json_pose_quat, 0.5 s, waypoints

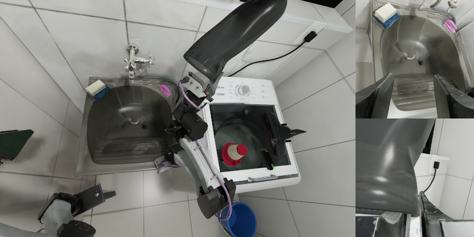R 157 -376 450, 33 -72 61, -94 -30 15, 9. L 214 207 330, 76 -60 -25, -46 -77 45, 50. Camera -50 -39 783, 29 -36 -89, -43 -88 22
{"right": {"position": [0.157, -0.376, 0.450], "rotation": [0.555, 0.390, -0.203, 0.707], "gripper": 0.009}, "left": {"position": [0.214, 0.207, 0.330], "rotation": [0.334, 0.787, -0.073, 0.513], "gripper": 0.050}}

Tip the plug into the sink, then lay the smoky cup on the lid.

{"right": {"position": [0.158, -0.436, 0.382], "rotation": [0.556, 0.478, -0.269, 0.625], "gripper": 0.000}, "left": {"position": [0.214, 0.206, 0.331], "rotation": [0.336, 0.786, -0.074, 0.514], "gripper": 0.051}}
